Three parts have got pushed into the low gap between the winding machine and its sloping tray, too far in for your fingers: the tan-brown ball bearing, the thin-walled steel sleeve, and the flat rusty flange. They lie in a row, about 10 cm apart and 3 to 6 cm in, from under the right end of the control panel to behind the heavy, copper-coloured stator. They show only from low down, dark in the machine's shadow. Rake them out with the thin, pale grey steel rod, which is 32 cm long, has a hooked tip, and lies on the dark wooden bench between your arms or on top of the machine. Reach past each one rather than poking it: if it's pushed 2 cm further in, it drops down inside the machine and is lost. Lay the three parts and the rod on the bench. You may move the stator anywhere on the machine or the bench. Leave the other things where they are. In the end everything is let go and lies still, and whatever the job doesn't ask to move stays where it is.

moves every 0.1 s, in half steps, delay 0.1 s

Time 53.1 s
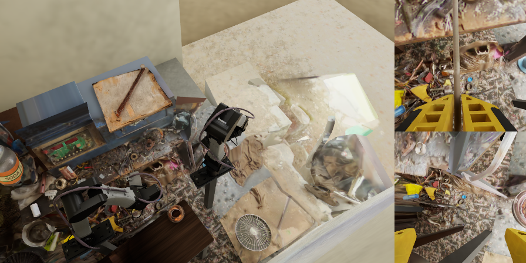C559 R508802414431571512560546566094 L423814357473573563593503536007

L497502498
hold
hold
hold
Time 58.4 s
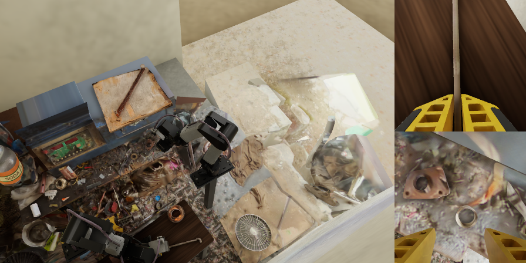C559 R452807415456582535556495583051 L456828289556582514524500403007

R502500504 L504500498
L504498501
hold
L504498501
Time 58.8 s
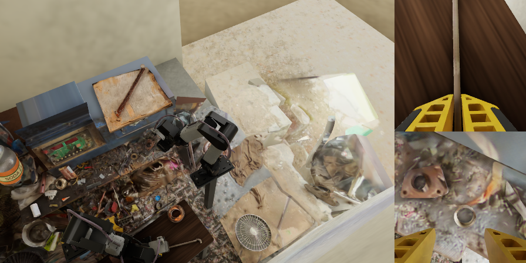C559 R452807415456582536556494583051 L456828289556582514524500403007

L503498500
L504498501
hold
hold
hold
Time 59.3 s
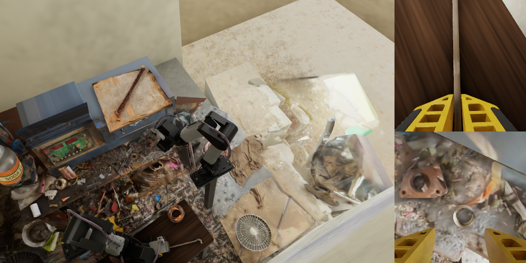C559 R452807416456582536556494583051 L456828288556582513523500403007

hold
hold
R491516513 L500500500500500500524
R481532528503498500500 L500500500500500500524
R488530521 L497502500500500500516
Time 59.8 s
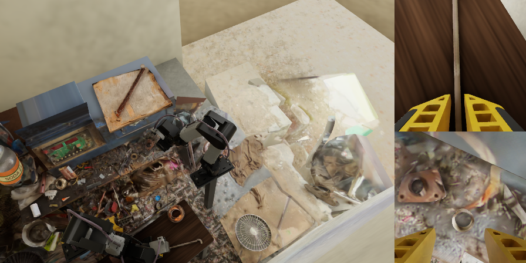C559 R451809418456582538557493582051 L457827288557581513523500403029

R491518509 L494484501
R487502505 L493470503
R485502504 L499458502
R489504502 L509452497497500493500
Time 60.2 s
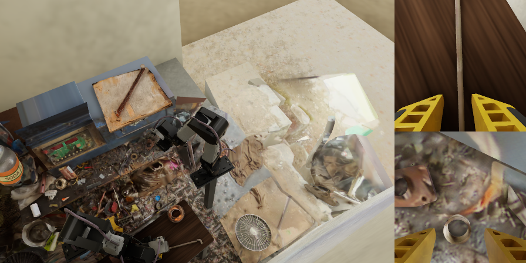C559 R451813419457582537556492582051 L456825289555583514523501403029

R490502500 L507462497
R492500501 L507468497
R492502501 L507470497
R492502501 L507470497
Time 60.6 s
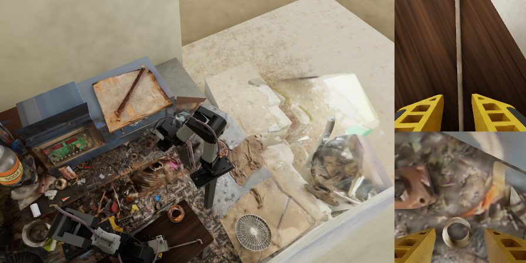C559 R451813420457582538556491582051 L455821289555583514523501403029

R493504500 L508470496
R491502499 L508470496
R492500497 L508478496
R495500497 L506484495
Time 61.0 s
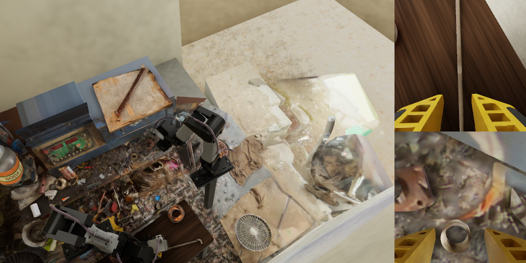C559 R450814420457582538556491582051 L456818289555582514523501403029

R495500497 L505488496
R495500497 L504490498
R495500497 L504490498
R495500497 L505488496
R495500497 L504490498
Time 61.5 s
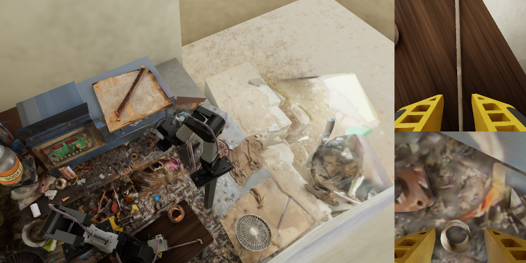C559 R450814420457582538556491582051 L456817289556582514523500403029

R495500497 L504494498
R497500498
R496500499
hold
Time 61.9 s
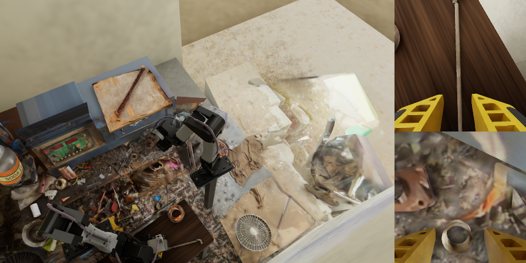C559 R450814420457582537556492583051 L456816289556581514523500403029

hold
hold
hold
hold
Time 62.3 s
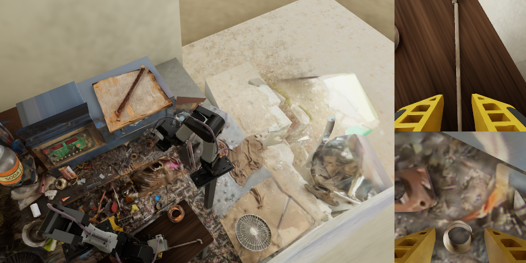C559 R450814420456582537555492583051 L456816288556582513523500403029

hold
R500500500500502500460 L500500500500500500534
R500500500500502500460 L500500500500500500534
R502500501500502500472 L500500500500500500516
R502500501500502500474
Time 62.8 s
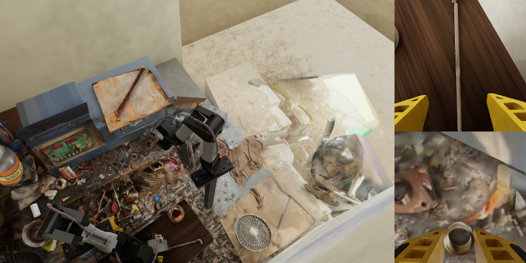C559 R449814420456582536555493583027 L456816288556582513523500403063

R502500501500502500474
R502500501500502500474
L492492529501496498500
L487484557502490497500
L477480582503486495500
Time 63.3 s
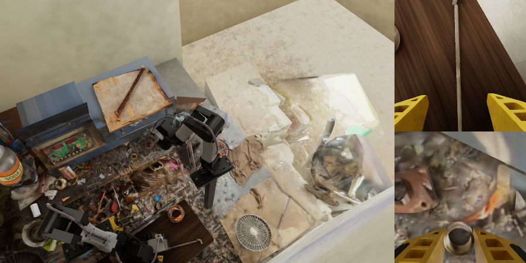C559 R449814420456582536555493583027 L458814291559580514525498403063

L470496564504490501500
R506488495 L462502561505492503500
R510476485 L460500567502492504500
R514462480 L457494582503488502500
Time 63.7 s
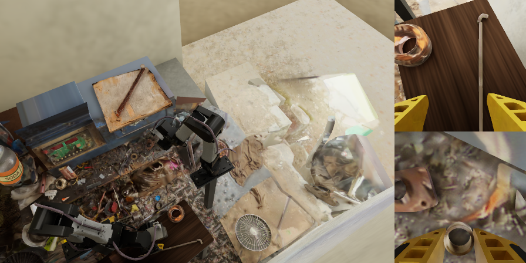C559 R451814419458584535555493583027 L455810303560578520533499406063

R502458490505502506490 L466498562503494502500
R502460472504500508490 L466502556503496502500
R508468450 L458504561502494504500
R510466436500502503490 L452502572502492504500
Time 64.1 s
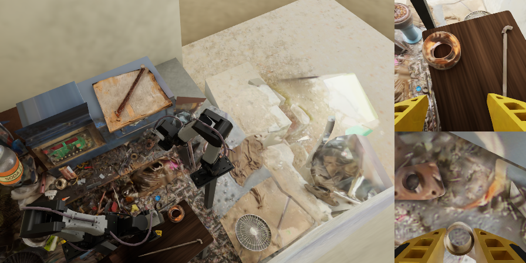C559 R452809414457584534554494584027 L452806315560575526540499408063

R509474452502504504490 L461504553500496503500
R509484448501508506490 L460506550500498503500
R513494436499508504490 L453508553500496503500
R514498420498508503490 L449506562502492504500
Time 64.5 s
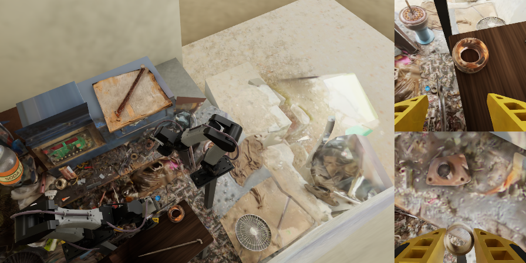C559 R452806403457584532553495585027 L447803328560573532547500412063

R512498445499512504490 L459510542
R513498446499514504490 L455512540502498504500
R517500441499514504490 L451510549502496501500
R517500427498512506490 L443508558503494502500
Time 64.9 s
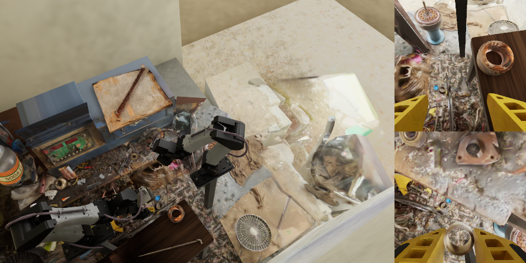C559 R453806390458585530552495585027 L441802338558572538553502415063

R514498449500514507490 L456510538502498501500
R516498453499516509490 L459510537502498501500
R516498445500516510490 L458510546503496500500
R516500431499514509490 L452508559504492501500
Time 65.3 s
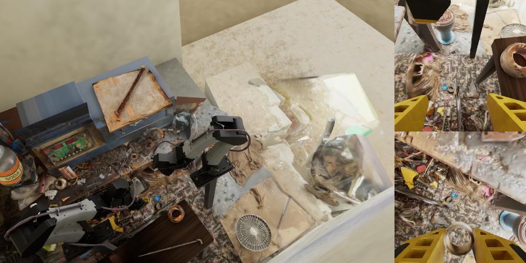C559 R456807378458586529552497585027 L434800348556570544558505419063

R510498451500514510490 L464512541
R503492451499516512490 L477508547500496503500
R498488440500514514490 L487498564504492501500
R499490424497514515490 L487494581504486501500
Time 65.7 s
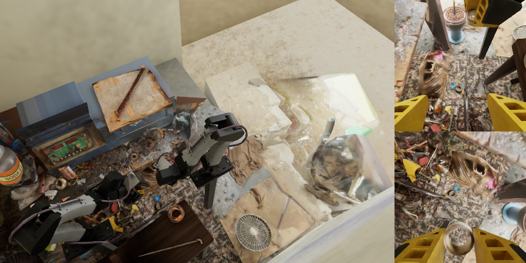C559 R460810367460587530553495585027 L428801357552570549563507422063

R496488443497514515490 L488498562502490501500
R494488442494516515490 L494500564500488503500
R495490433495514514490 L501500572500484503500
R497494417495512511490 L504498586502478504500
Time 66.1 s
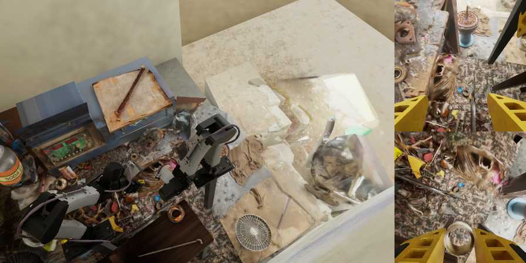C559 R462810356460586530555496584027 L428799368549569553567509426063

R493492437495512511490 L495500570502480504500
R491492435495512511490 L497502571500476503500
R493494429494510508490 L502504577499472504500
R495498413494508508490 L510504587498470503500
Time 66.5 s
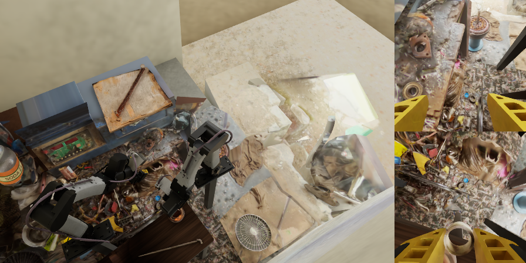C559 R463811344461587530557497582027 L431797381544568559572512432063

R494496432494508508490 L505508567497474505500
R494498432492508504490 L504512564497474505500
R494500428492508501490 L506516568497474505500
R496504412491506499490 L513518580497472505500
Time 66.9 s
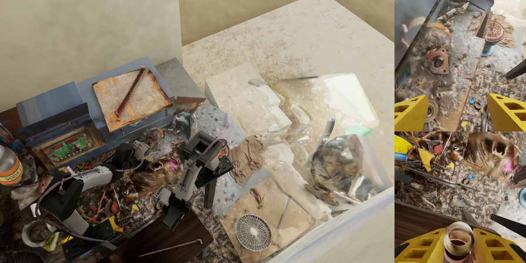C559 R462812333461587530559499581027 L433795393535568564580514441063

R499504428493504500490 L509520560497476505500
R499506428493506500490 L504534547498482503500
R498506426492506497490 L497550539496486502500
R497508410491506496490 L497564542496488502500
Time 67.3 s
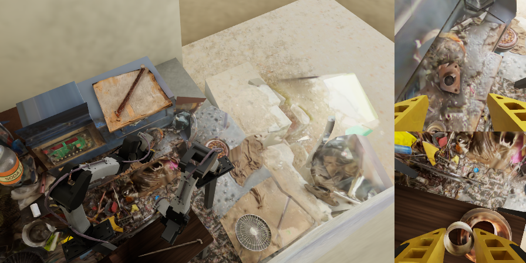C559 R461814321464589529561499579027 L435796403529568567584516448063

R499504428492504497490 L494556533494490501500
R501522447494504498490 L493542524496492502500
R502534462 L492530521497492500500
R502540470 L490528522497492500500
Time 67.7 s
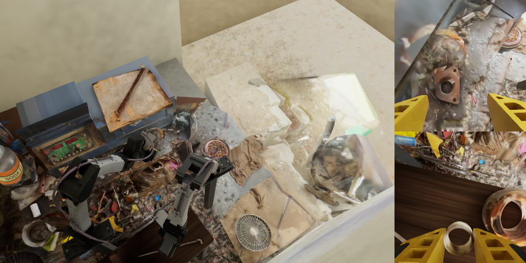C559 R461818312467590529563498578027 L436801406528569566584516448063

R502534470496500499490 L487530518497490500500
R497522469 L485530514497490500500
R498516472 L485530514497492500500
R499510477 L486526512497492500500
